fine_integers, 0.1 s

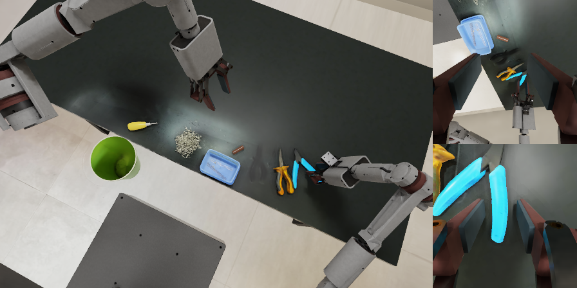R 573 -405 28, 12 23 -97, 89 -45 0, 36. L 566 -75 258, -9 -33 -94, 97 -24 -1, 50. Camera 310 -190 831, 25 12 -96, 42 -91 0
57318,-40511,2793,-25449,-15581,-3361,3562,56612,-7516,25822,22835,17912,-4121,5015

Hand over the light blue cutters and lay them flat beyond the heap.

57295,-40457,2559,-25472,-15535,-3299,3578,56612,-7516,25821,22832,17888,-4133,5162
